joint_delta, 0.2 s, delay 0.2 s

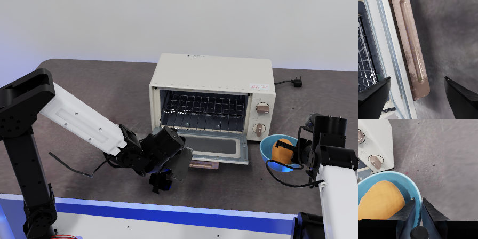R joints -6 25 26 -35 -4 14, 226 -314 132, 80 -2 -60, -19 -95 -23, 9. L joints -62 90 40 4 -31 62, 250 17 54, 73 -28 -63, -58 24 -78, 70. Camera -485 -78 734, 80 9 -59, 11 -99 0

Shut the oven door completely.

R498500500501498500491 L521451454485518505499
